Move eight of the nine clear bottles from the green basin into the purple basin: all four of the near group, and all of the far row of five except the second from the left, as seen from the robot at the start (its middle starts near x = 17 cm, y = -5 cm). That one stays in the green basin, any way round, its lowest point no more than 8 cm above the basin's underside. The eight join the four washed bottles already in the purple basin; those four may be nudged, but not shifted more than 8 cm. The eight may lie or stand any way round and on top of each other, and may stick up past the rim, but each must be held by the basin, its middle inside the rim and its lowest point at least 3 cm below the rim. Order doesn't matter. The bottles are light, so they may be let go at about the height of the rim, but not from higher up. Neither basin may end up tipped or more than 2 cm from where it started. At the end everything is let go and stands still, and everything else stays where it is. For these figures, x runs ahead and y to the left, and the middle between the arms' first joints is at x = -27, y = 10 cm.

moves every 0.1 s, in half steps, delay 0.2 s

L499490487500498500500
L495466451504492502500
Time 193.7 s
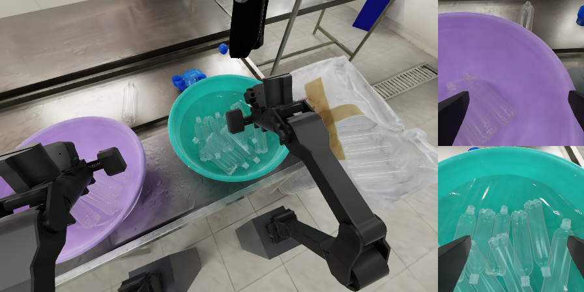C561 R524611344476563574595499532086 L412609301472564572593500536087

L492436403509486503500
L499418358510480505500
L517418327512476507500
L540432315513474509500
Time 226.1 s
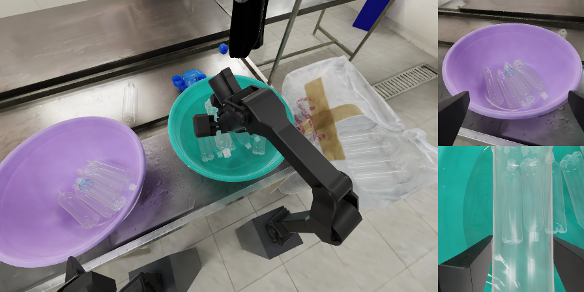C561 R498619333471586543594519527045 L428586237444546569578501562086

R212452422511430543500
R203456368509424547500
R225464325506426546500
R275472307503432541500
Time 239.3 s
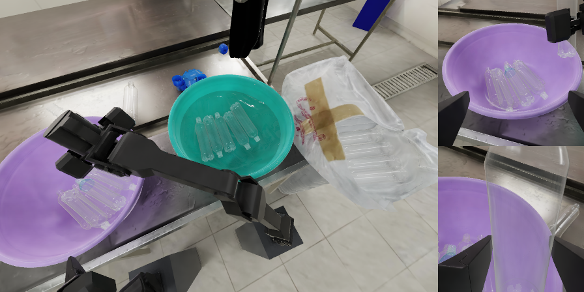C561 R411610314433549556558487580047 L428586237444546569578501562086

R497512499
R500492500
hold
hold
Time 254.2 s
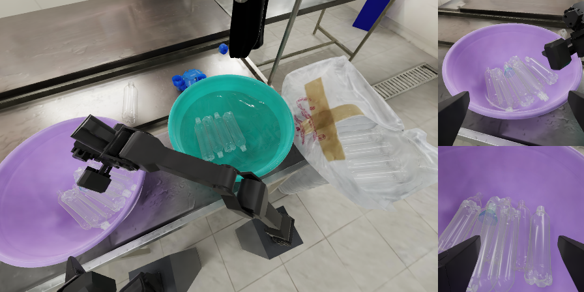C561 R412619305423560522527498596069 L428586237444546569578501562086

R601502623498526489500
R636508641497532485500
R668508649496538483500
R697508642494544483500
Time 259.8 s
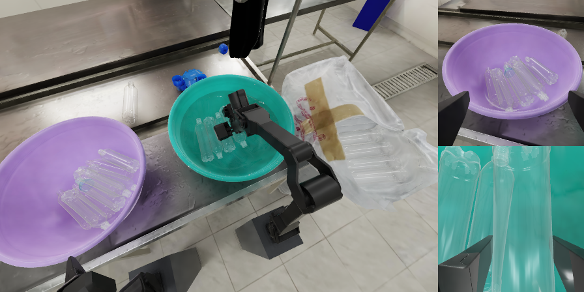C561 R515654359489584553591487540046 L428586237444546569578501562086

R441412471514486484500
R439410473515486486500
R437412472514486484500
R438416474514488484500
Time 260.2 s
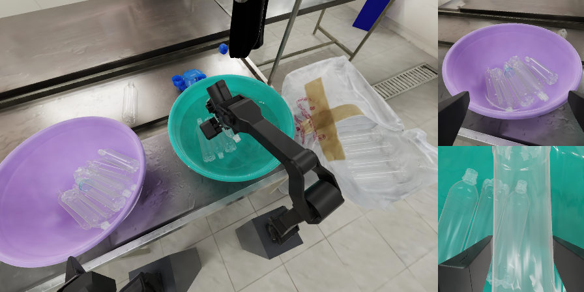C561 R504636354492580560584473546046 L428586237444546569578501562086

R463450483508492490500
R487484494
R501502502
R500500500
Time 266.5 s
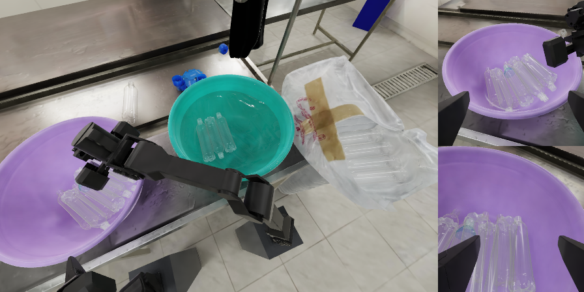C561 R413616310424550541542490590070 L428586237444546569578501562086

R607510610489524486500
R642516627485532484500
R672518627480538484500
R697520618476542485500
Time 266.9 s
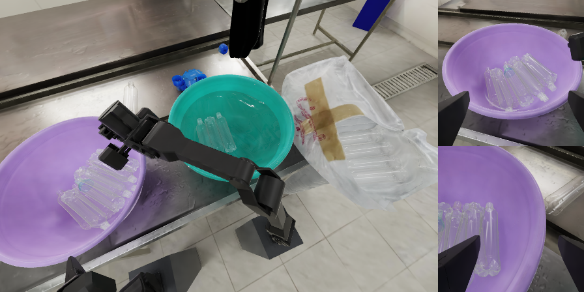C561 R429618327433558547553492585070 L428586237444546569578501562086

R712522599473544484500
R715520571471544488500
R708520542470544491500
R693518518472542494500
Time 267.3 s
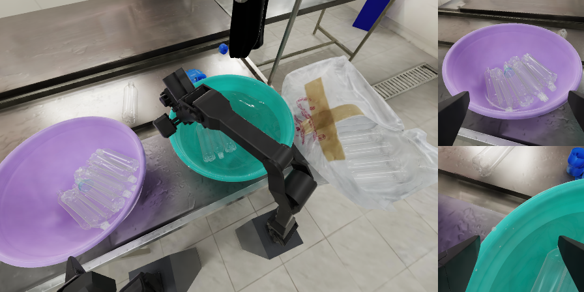C561 R469621349455572553575498566070 L428586237444546569578501562086

R668516498475538495500
R634514487479532497500
R596512483483524499500
R557506489491514501500
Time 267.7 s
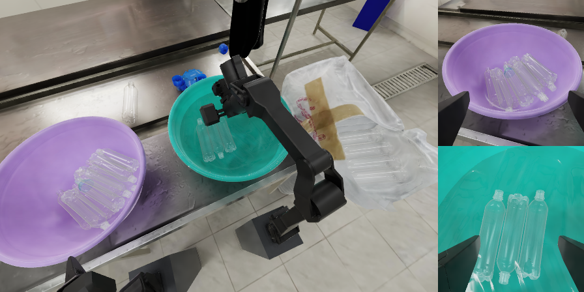C561 R506624352473583549591505542070 L428586237444546569578501562086

R522502493496506500500
R503502498
hold
hold
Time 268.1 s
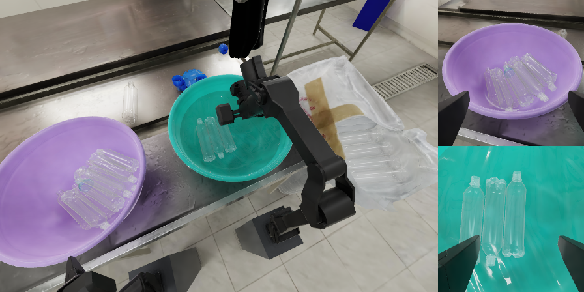C561 R517625350477586546594507533070 L428586237444546569578501562086

hold
R498508504
R491534515
R484568527501502497500
R479596530500504496500
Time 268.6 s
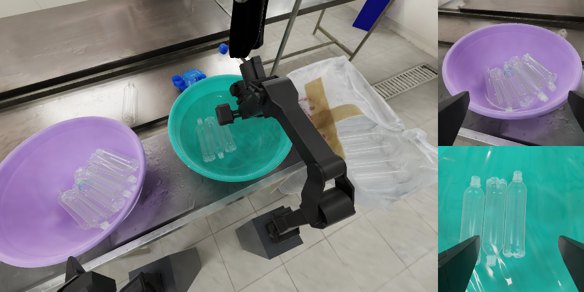C561 R516626351477586546594507533070 L428586237444546569578501562086

R478612529500506496500
R480616520499506498500
R486608511501506497500
R491588504
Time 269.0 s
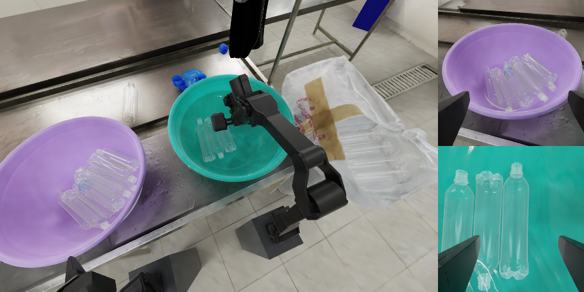C561 R512645356480586546595505530070 L428586237444546569578501562086

R496556500
R499522498
R501504497
R499500498
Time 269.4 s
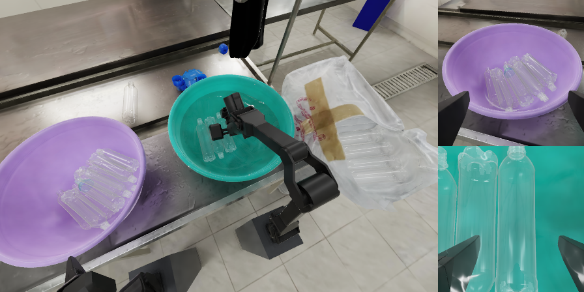C561 R511660357483586547596504528070 L428586237444546569578501562086

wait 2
R498512501497500499494
R498524504496502500494
R496524505496502500492
R496526505498500501492
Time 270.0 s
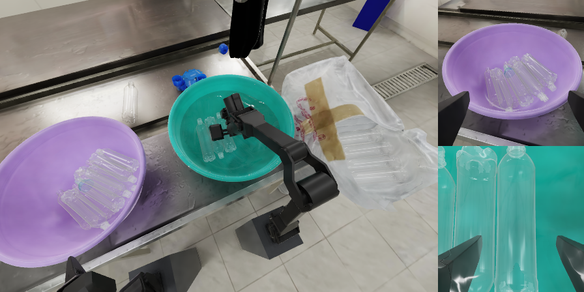C561 R511661357483587546596504528063 L428586237444546569578501562086

R496528505498500501491
R497520502
R497516502
R497518502
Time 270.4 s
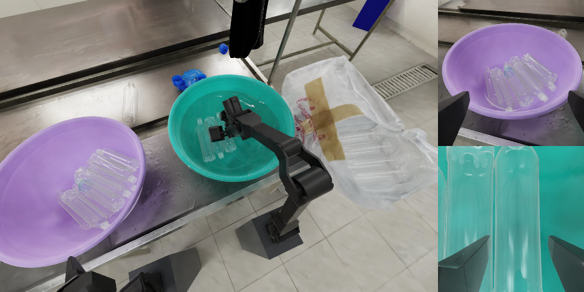C561 R510666358483588545596505527051 L428586237444546569578501562086

R497524502
R498524504
R498526504
R496524505
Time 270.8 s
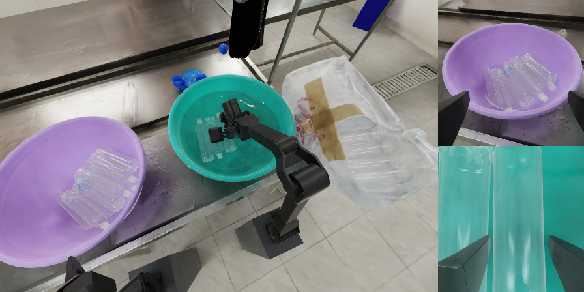C561 R509670358483588545596505527051 L428586237444546569578501562086

R497516502500500500494
R497510499500498500494
R500508500500498500494
R501508497499500498488
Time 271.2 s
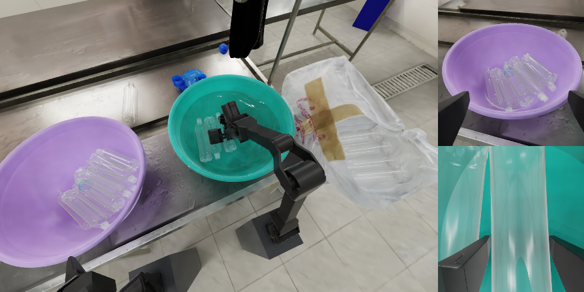C561 R509673359482587546596505527051 L428586237444546569578501562086

R503490493499500498494
R503474491500500500488
R495438482501496502488
R484410475504494502494
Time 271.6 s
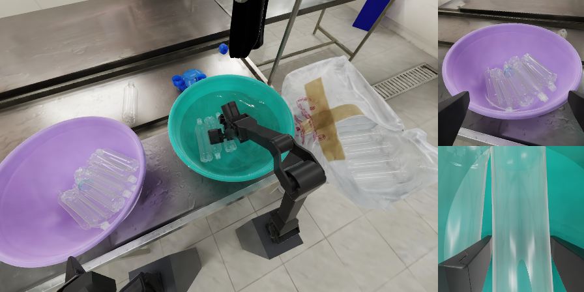C561 R509672358482587545596505527047 L428586237444546569578501562086

R472398468505492504488
R467404464506492506494
R459410462506492506494
R456410462506494506494
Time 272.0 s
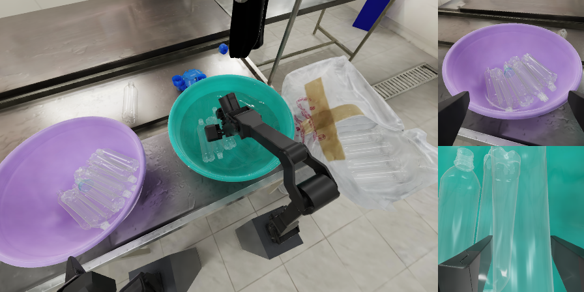C561 R505655353479586546595506532046 L428586237444546569578501562086

R453412461506492506504
R452412462508492505500
R448416460507492503500
R448416460505492504500
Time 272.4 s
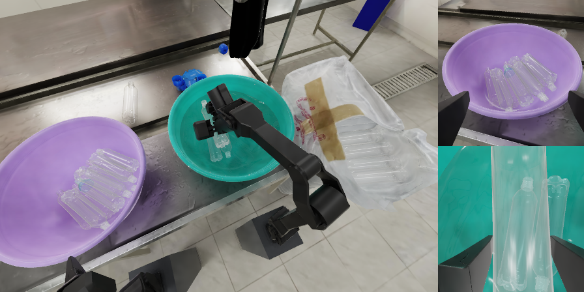C561 R496637346473583549592509537046 L428586237444546569578501562086

R445416459506492506500
R443418460506492506500
R466452477504496502500
R490484492
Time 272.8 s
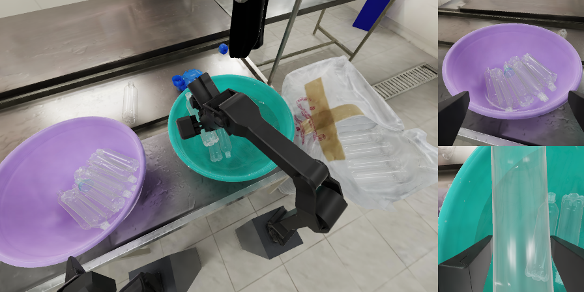C561 R485620338467580551590510543046 L428586237444546569578501562086

hold
hold
hold
hold
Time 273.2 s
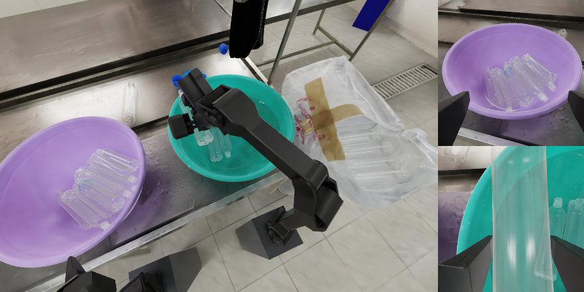C561 R482616336466579551590510543046 L428586237444546569578501562086

R478498495501494502500
R419486481504480509500
R348474453506464517500
R292464413508450523500
R266464370506442527500
R274468334504440528500
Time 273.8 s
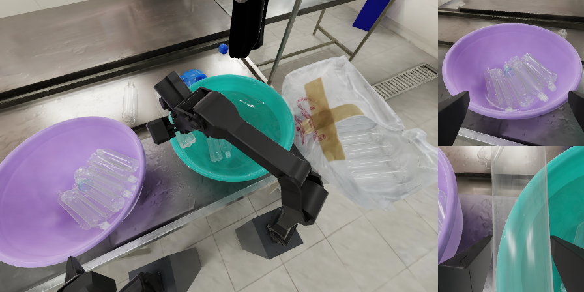C561 R461613330452574547580515558046 L428586237444546569578501562086

R306474321503444527500
R354482337501454523500
R415490391500470514500
R466496455499488506500
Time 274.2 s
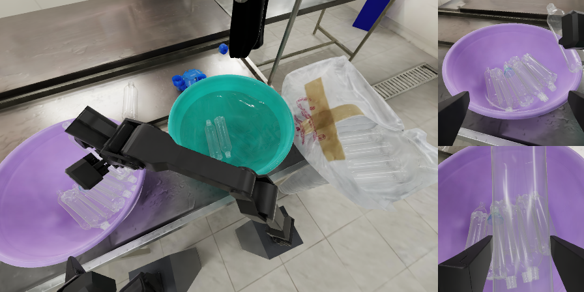C561 R418609298425562524547525585046 L428586237444546569578501562086

R494498494
R501496502
hold
hold
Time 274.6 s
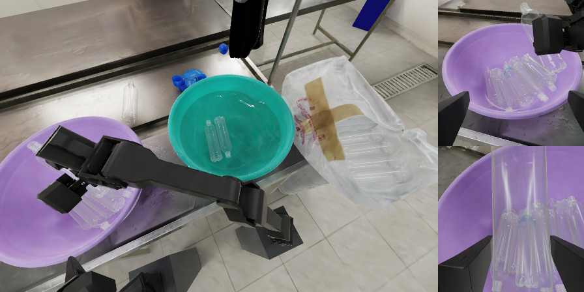C561 R411608289421559516538527588046 L428586237444546569578501562086

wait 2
R476534489501500497500
R427614461496498491500
R398682430494494483500
R417670434494494483500
R464582466497498492500
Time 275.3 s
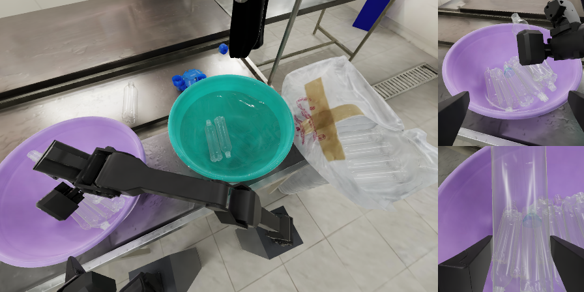C561 R402621284423562515539526588046 L428586237444546569578501562086

R492510495
R500490504
hold
hold
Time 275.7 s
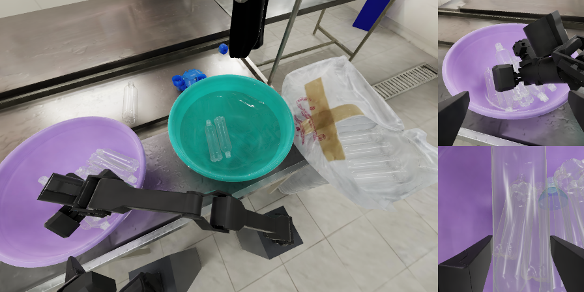C561 R395638278426566513538526589046 L428586237444546569578501562086

hold
hold
R502498499500500500524
R504494502500500500524
R506492501500500500515
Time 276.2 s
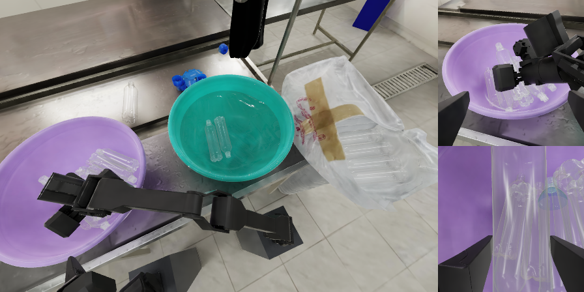C561 R395638278426567513539526589050 L428586237444546569578501562086

R506488498
R512474500498498501500
R520462501498496501500
R534430512495490510500
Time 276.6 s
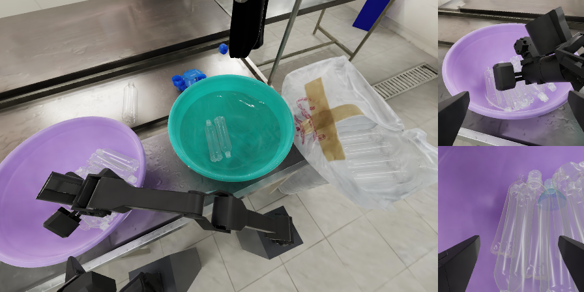C561 R396636278426566512538526589070 L428586237444546569578501562086

R545408521490486518500
R551404538484480523500
R551406546483478525500
R531446530489486516500
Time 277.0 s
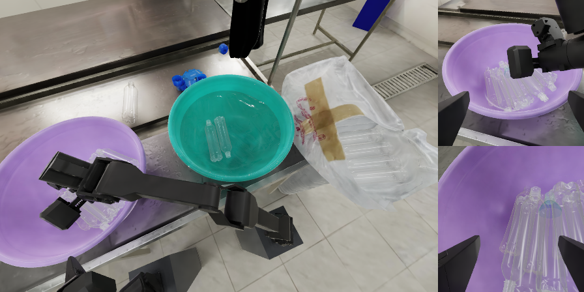C561 R403621281420560504530534589070 L428586237444546569578501562086

R511484510496496505500
R500504493
R501502497
R500500500
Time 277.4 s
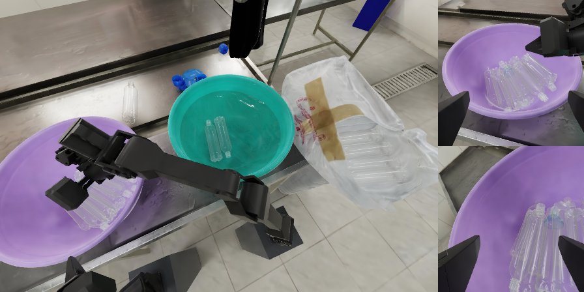C561 R408611286415552493519542588070 L428586237444546569578501562086

hold
R508504516501504497500
R536510563499516491500
R578516621499532484500
R624522663498544478500
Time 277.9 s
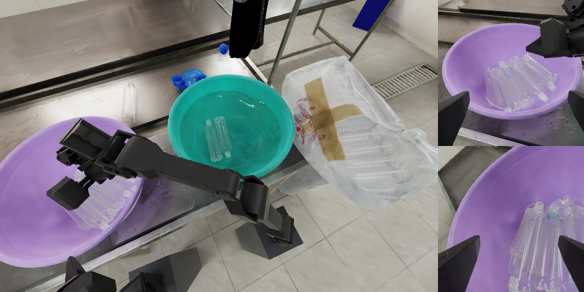C561 R409612288416554495522542588070 L428586237444546569578501562086

R667530680496554472500
R701534675491560468500
R726536651488562467500
R735536617487562468500
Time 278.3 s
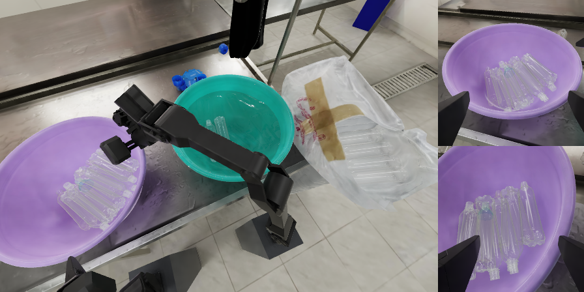C561 R437616320428567519555538574070 L428586237444546569578501562086

R722538578486558471500
R693532544486548478500
R649524520489536483500
R590514506493522490500
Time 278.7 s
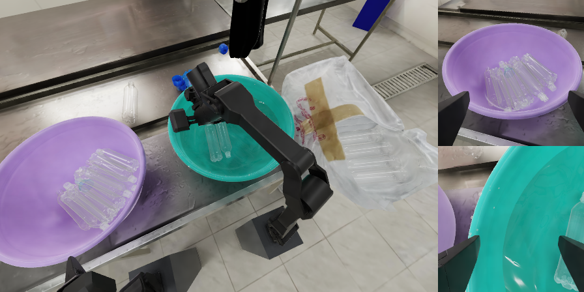C561 R482623341456582537586528542070 L428586237444546569578501562086

R533506500497508495500
R507500500
hold
hold
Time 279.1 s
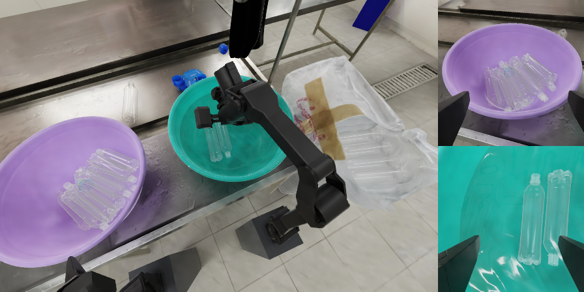C561 R498625343466586538593524528070 L428586237444546569578501562086

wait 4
R497520507500502496500
R487574520500508486500
R478632529503512472500
R479662526505512463500
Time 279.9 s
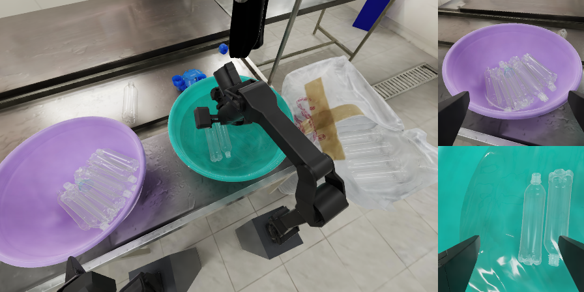C561 R498628343468587538593522528070 L428586237444546569578501562086

R487648513506512465500
R497600502504508476500
R500542500503504491500
R500508500
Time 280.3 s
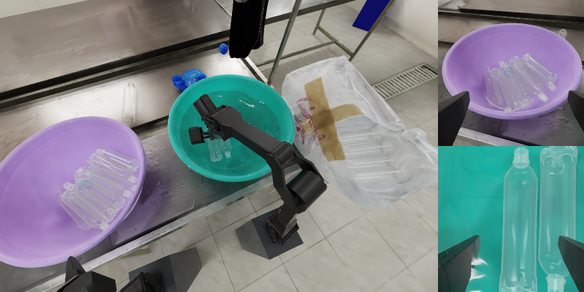C561 R494656347491590542598499522070 L428586237444546569578501562086

hold
hold
hold
hold
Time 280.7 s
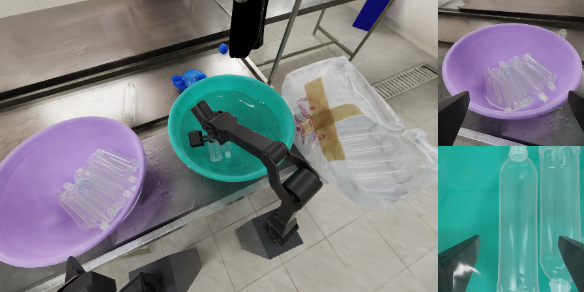C561 R495659347493590543598497521070 L428586237444546569578501562086

R502512499500500500494
R500524500500500500494
R501524502502500499492
R501524502502502499492
R502528503500502500491
R499520503
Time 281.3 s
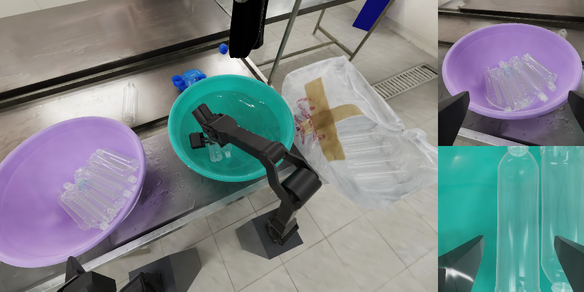C561 R495663347494590544598497520056 L428586237444546569578501562086

R499518503
R498518504
R498524504
R498524504
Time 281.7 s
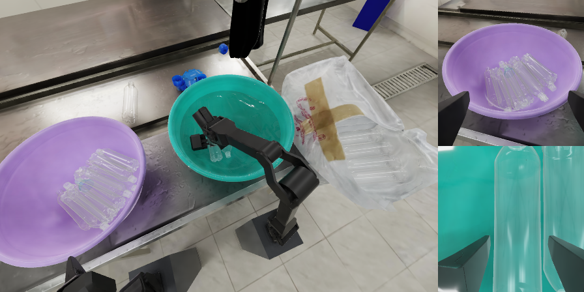C561 R495667347494589544598497520052 L428586237444546569578501562086

R498524504
R500524504
R499516503500500500494
R499508503500500500494
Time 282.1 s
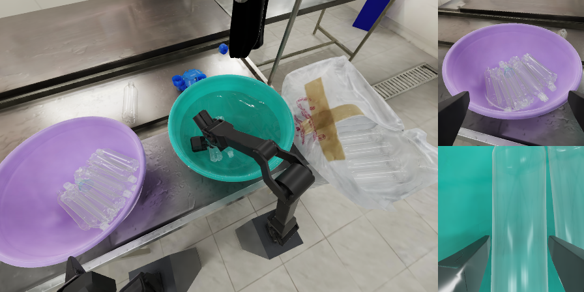C561 R495671348494590544598497520052 L428586237444546569578501562086

R498504501500500500488
R500504500500500500488
R501484497500500500488
R500466493501498502488
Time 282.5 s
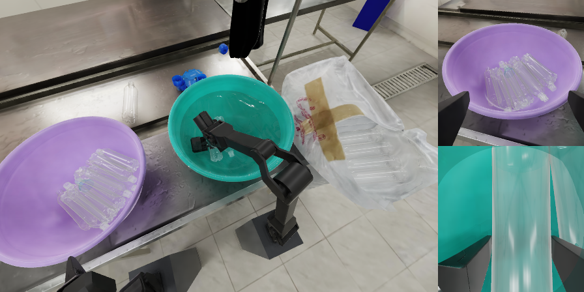C561 R494673348494589544598497520048 L428586237444546569578501562086

R490426488504494507494
R479396483505492511494
R469382477507490515494
R463386476508488516504
